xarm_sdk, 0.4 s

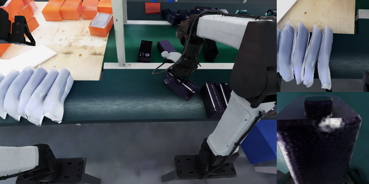R 327 -223 88, -6 -3 -100, 71 -70 -2, 47. L 277 311 313, 48 2 -88, 3 -100 0, 98. Camera -64 -7 563, 57 -5 -82, -4 -100 3
right.set_servo_cartesian([326.9, -223.3, 87.9, -178.8, 3.3, 45.2])
right.set_gripper_position(406)
left.set_servo_cartesian([276.6, 311.4, 312.9, -179.8, -28.8, 1.8])
left.set_gripper_position(850)

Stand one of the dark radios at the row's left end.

right.set_servo_cartesian([295.0, -241.2, 96.1, -178.6, 5.0, 22.0])
right.set_gripper_position(8)
left.set_servo_cartesian([276.6, 311.4, 313.0, -179.8, -28.8, 1.8])
